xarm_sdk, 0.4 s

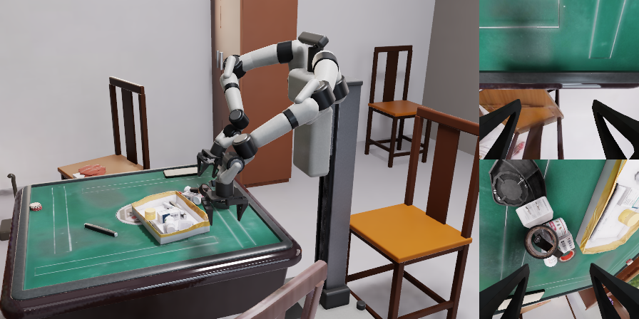R 418 -34 119, 42 -9 -90, 86 37 36, 75. L 474 377 128, 0 0 -100, -100 0 0, 88. Camera 890 1712 840, -31 -89 -34, -94 33 0
right.set_servo_cartesian([417.7, -34.2, 119.2, 158.3, 13.4, 108.3])
right.set_gripper_position(705)
left.set_servo_cartesian([473.8, 376.5, 127.7, 180.0, 0.1, -89.8])
left.set_gripper_position(836)

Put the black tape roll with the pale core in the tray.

right.set_servo_cartesian([406.5, -40.4, 120.2, 157.4, 14.3, 108.7])
right.set_gripper_position(717)
left.set_servo_cartesian([473.8, 376.7, 127.6, 180.0, 0.2, -89.8])
left.set_gripper_position(850)
